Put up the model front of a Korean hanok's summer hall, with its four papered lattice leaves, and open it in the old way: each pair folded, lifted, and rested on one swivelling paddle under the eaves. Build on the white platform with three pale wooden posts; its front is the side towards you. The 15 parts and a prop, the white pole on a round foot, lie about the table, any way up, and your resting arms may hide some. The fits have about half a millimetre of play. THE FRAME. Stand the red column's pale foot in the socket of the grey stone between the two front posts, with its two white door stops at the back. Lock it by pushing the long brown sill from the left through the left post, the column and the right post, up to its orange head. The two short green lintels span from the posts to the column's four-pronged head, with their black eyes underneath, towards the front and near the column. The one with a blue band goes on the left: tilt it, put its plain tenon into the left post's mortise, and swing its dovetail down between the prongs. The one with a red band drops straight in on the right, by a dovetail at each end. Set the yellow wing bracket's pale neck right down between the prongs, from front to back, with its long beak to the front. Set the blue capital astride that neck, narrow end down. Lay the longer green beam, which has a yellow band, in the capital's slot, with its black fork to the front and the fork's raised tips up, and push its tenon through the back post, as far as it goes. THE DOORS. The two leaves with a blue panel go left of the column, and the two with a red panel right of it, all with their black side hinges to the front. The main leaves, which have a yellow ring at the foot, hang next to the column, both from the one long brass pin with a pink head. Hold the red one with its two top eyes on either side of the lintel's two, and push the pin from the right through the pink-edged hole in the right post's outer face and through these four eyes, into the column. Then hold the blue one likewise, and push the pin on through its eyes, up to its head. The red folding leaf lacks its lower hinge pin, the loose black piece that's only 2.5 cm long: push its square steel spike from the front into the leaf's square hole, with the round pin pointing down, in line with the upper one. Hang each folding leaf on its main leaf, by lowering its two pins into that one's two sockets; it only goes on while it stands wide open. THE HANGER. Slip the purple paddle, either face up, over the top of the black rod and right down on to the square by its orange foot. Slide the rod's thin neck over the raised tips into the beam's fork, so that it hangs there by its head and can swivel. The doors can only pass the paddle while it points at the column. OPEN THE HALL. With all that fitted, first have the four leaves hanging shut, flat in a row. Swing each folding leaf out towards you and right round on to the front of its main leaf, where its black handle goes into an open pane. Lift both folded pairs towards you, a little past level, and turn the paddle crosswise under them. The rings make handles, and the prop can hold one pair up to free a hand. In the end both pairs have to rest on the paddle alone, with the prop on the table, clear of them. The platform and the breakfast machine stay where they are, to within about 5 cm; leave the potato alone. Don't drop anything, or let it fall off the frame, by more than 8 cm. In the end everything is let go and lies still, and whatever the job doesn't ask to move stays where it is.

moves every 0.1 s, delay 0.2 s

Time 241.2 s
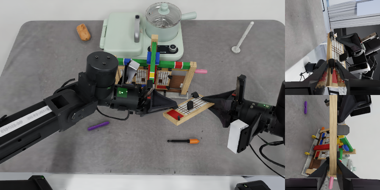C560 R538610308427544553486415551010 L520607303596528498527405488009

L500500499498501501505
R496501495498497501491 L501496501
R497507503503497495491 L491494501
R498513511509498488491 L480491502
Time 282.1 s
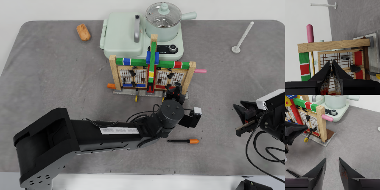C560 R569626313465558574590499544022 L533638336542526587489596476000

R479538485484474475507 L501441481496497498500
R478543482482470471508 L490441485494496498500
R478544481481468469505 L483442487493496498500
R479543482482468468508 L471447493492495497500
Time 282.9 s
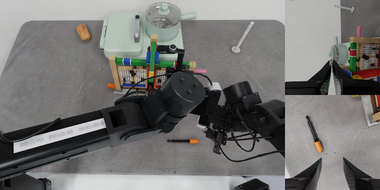C560 R550654303485598516526489596037 L523593327538534586502593463000

R496517491492487487500 L439481506486493493500
R500508494495494493500 L436490505485492492500
R501505495496497495500 L435496504485491491500
R502503496497498497500 L435504501485490490500
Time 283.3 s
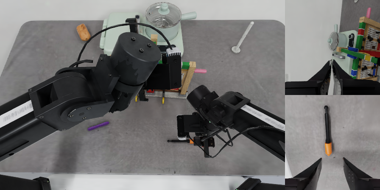C560 R547662300501600504505496600037 L499584330532544584515585449000

R502503496498498497500 L436509499484490489500
R502502496498498497500 L438518494483489487500
R502503496498499497500 L440523491483489486500
R502502496498499497500 L443529486484488484500
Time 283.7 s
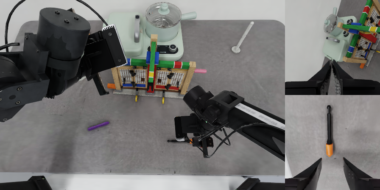C560 R546662300503600503503497600037 L473586331527556579534571438000

R502501496 L447531484485488481500
R503501497 L452536480486487479500
R503501497 L457539479487486477500
R503501497 L463543478490486475500
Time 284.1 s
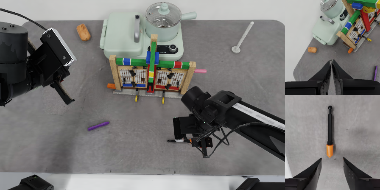C560 R546662300504600503502497600037 L450598326526565572560547436000

R503501497 L467545478493485473500
R504501496 L475543480497487474500
R504501496 L481540483500488476500
R503501497 L488530489502491481500
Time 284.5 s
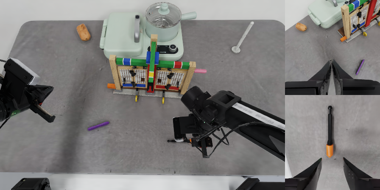C560 R546662300504600502502498600037 L435617317530565570584517448000

R502501497 L492521493503494486500
R502501497 L497507497504498493500
R502501498 L501500499503500497500
R502501498 L502496501
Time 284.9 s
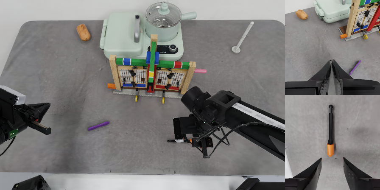C560 R546662300505600502501498600037 L431628313534558574591500458000

R502501498 L502498500
R502501498 L502498500
R502501498 L502498500
R501501498 L501498500
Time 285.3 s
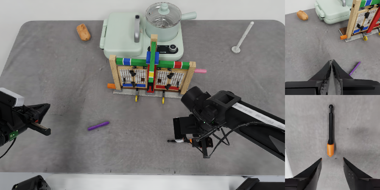C560 R546662300505600502501498600037 L431627313534557575591500459000

R501501499 L501498500
L502498500
L502498500
L501498500
L501498500
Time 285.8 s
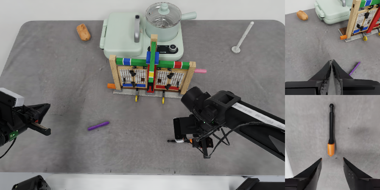C560 R547663300505600501502498600037 L431627313534557575591500458000

L501498500
R501510499 L501498500
R501519499500501500500 L501498500
R501523500 L501498500
R499523503 L501498500
R498518503 L501498500
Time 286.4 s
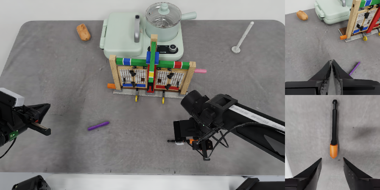C560 R548668298506600500502500600037 L431627313534557575591500459000

R498513503 L501498500
R498506503501500501469
R498502502501500501469
R499500502500500501482
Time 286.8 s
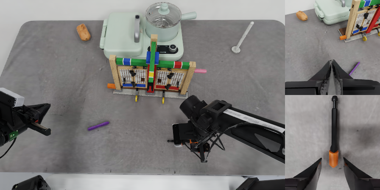C560 R548674299506600501503499600025 L431627313535557575591500458000

R499500501500500501492
R499500501500500501492
R499500501501499501492
R499490501
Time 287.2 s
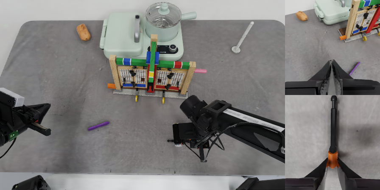C560 R548674299506600500503500600015 L431627313535556575591500458000

R499480501
R498476501
R499477501
R499486500
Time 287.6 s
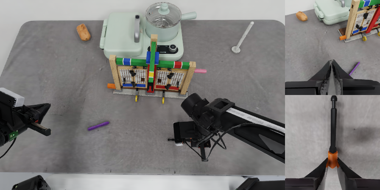C560 R548670299505600501503499600015 L431627313535556575591500458000

R499493500
R499498500
R499498501
R498498501
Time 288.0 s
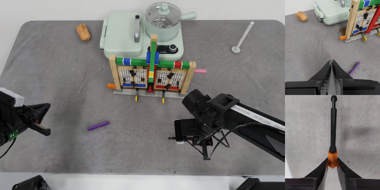C560 R548666299505600500503499600015 L431627313535556575591500458000

R498498501
R498498501
R499498501
R499498501
R499499501
R499499501
R499499501
R499499501
R504490505504506506490 L505510499497507503514
R508481508508512511490 L509521498495513506507
R514471511512521519490 L516537495491521509510
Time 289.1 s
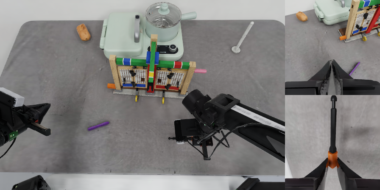C560 R548665299504600502504498600015 L431627313535557574590501457001

R517466512514527525490 L520547494489526512505
R519460514517530529490 L522555492488530514515
R519458515518531531490 L521558492488532516511
R519456517519531531490 L518554493489530515509
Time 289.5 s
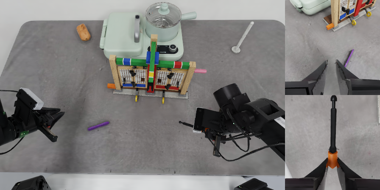C560 R556652304481595524539485591015 L439643312548571552571503430017

R519455518519531531490 L515548494490527514500
R518456518519529530490 L510535495493520511500
R517458517518527528490 L506524496495513508500
R512466514514521522490 L502513498498507504500
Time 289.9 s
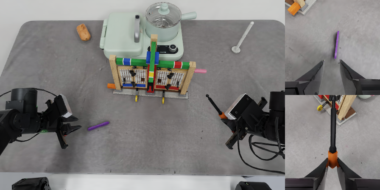C560 R565636309467575557578488562015 L446660310549584524542502409025

R509473511511515517490 L500507498499503502500
R504485507506508510490 L500504498
R501492504504503505490 L500505497498501502500
R499497502 L500506496497501502500
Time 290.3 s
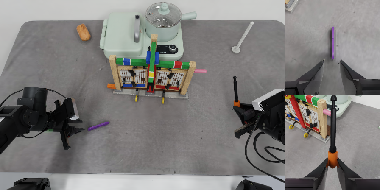C560 R570627313467559574591499542015 L446663310548585521536503407025

R499497502 L499506496497501502500
R499496502 L499504497
R499496502 L499503497
R499496502 L499503497
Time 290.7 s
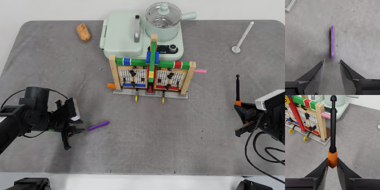C560 R570627313467558574591500541015 L447664310547586520535502406025

R499496502 L499503497
R499496502 L499502497
R499497501 L499502497
L499503497
L499503497
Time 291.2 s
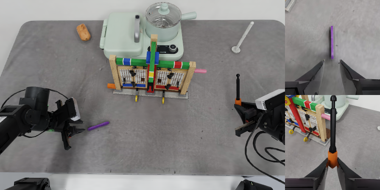C560 R569626313466557575591500541015 L447664310547586520535502406025

L499503497
L499503497
L499503497
L499502497
L500501497
L500501498
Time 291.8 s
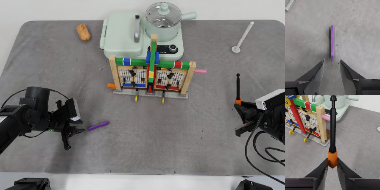C560 R569626313466557575591500541015 L447664310547586519535502406025

hold
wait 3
L504509501
L507516503
L509520505
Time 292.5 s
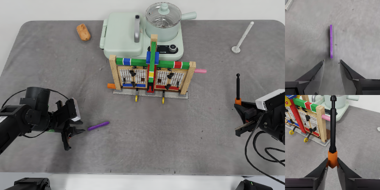C560 R569626313466557575591500542015 L447665309547587518534501406025

L510519507
L509516507
L507512506
L503506504501498499474
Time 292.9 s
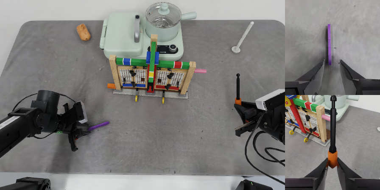C560 R569626313466557575591500541015 L451672310547587517533501406025

L501502502500499499474
L500501501500499500487
hold
hold
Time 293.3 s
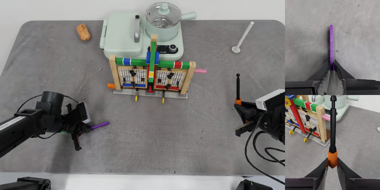C560 R569626313466557575591500541015 L451674311547587518534501406004

hold
R488497498502496502490 L500488501
R477494496504493505490 L500475500
R460492494507488509490 L506464508505504498496
R450491494509484511490 L512463513508507497496
R443490496512481512490 L523456522515513495496
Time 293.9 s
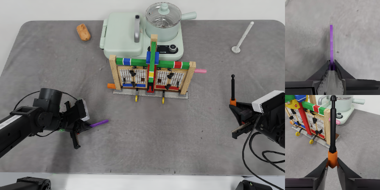C560 R561625312456551574587502550015 L452667313546586520534503406004

R441490498513480513490 L530449527520518494496
R440489498514481513490 L534443527523520493496
R440486498514482514490 L535441525524521493496
R440483497514483515490 L536438519525521493496
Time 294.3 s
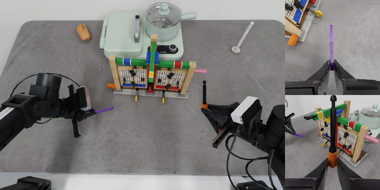C560 R537623309429533562567506574015 L461650322555578529517523404004

R441481495514483515490 L536437515526522493496
R442478493514483515490 L536436509526522493496
R442477491514483516490 L535434505527522492496
R446479493514484515490 L534433498527522492496
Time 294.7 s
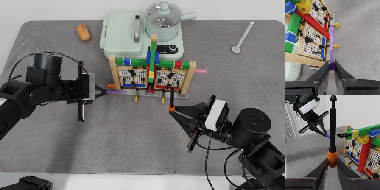C560 R517620306413514547548504588015 L472630328568565534499548412004

R451482495513485514490 L533432493528522492496
R465485498510489511490 L531432486530522492496
R477488499508492508490 L528433481531522492496
R489493501505497505490 L525434473534523491496
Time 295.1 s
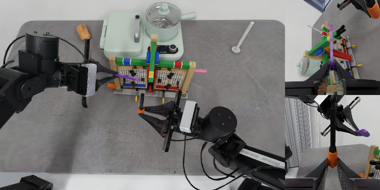C560 R497617304404494527527498596016 L485606328582546533484575436004

R494497501502499502490 L522436468536524491496
R497498502 L514452461536524490496
R497499503 L507467457536524490496
R497500503500500500490 L500494466526518493496
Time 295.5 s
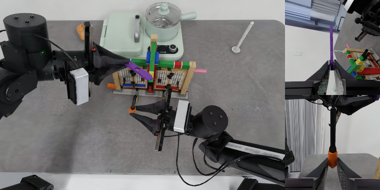C560 R492614303403487520521493597016 L494581316595521521482597483004

R497500503 L495512479516511495496
R498501503 L495517492507505498496
R499500503 L497512497504502499496
R500500503 L498505499
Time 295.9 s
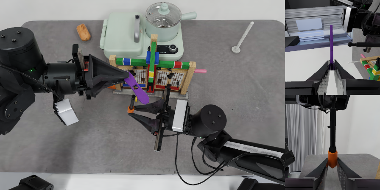C560 R491614303403487520521493598016 L493583307599511508488599508004

R500500503 L499503499
R500500503
R500500503 L499501499
R500500503 L499501499
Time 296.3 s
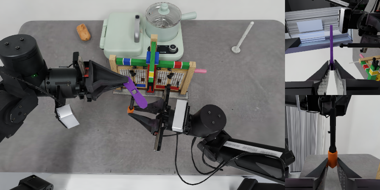C560 R491614303403487519520493598016 L493585307599511508488599509004

R500500503 L499501499
R500500503
R499500502
hold
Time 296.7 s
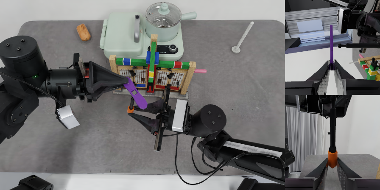C560 R491614303403487519520493598016 L493586307599511508488599509004

hold
hold
hold
hold
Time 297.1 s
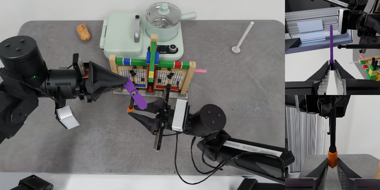C560 R491614303403487520521493598016 L493586307599511508488599510004

L500501500500502500496
L499501501
L499502501501503500496
L499502501501503500496
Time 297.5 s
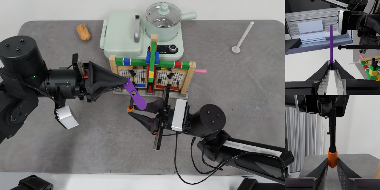C560 R491614304403487520521493598016 L492586307599511507489599510004

L500504501
L500506501
L499508501
L499509501
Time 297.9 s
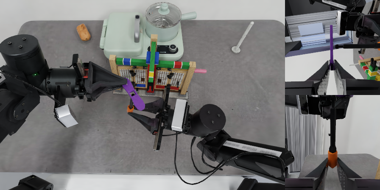C560 R491614304403487520521493598016 L492588307599511504489599511004

L499509501
L499510501
L499509501
L499508501
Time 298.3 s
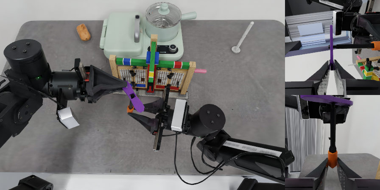C560 R491615304403488520521494598016 L492591308599511504489599511004

L500505500
hold
hold
hold
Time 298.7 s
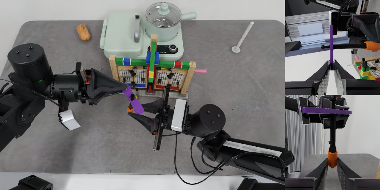C560 R491614304403488520521493598016 L491593308599511504489599511004

hold
L499508501
L498516502
L497520503
L498520503
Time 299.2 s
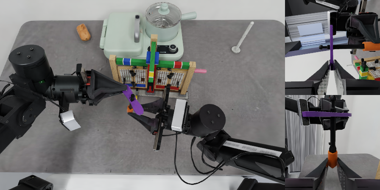C560 R491614304403488520521493598016 L491596308599511504489599511004

L498519502
L498518502
L498510502
L499503501
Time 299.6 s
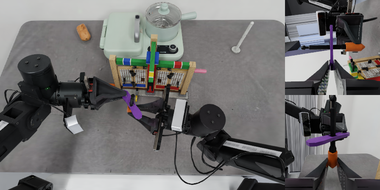C560 R491614304403488520521493598016 L490604309599511504489599511004

hold
hold
hold
L500503501
